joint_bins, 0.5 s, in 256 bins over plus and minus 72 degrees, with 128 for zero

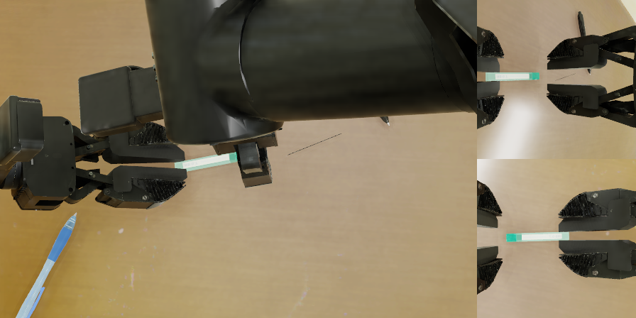R joints -81 -18 117 -94 -43 52 25, 372 -42 29, -2 8 -100, 98 22 0, 21. L joints -3 31 -31 -89 -1 6 -48, 352 46 15, 18 -78 -60, -97 -22 0, 10. Camera 156 -196 846, 24 20 -95, 9 -98 -18

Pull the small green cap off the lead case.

128 128 128 128 128 128 128 64 128 128 128 128 128 128 128 18
